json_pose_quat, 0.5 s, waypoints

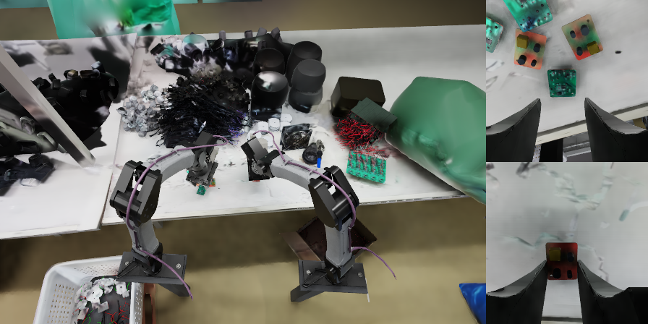R 353 -36 51, 48 10 -87, 14 -99 -4, 30. L 303 179 51, 19 -5 -98, -28 -96 0, 45. Camera -173 14 1003, 53 0 -85, 4 -100 2
{"right": {"position": [0.353, -0.036, 0.051], "rotation": [0.037, -0.965, -0.063, -0.251], "gripper": 0.030}, "left": {"position": [0.303, 0.179, 0.051], "rotation": [0.012, 0.985, -0.141, 0.097], "gripper": 0.045}}

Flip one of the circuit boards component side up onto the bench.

{"right": {"position": [0.348, -0.046, 0.023], "rotation": [0.016, -0.968, -0.064, -0.241], "gripper": 0.011}, "left": {"position": [0.300, 0.182, 0.047], "rotation": [0.009, 0.988, -0.128, 0.087]}}
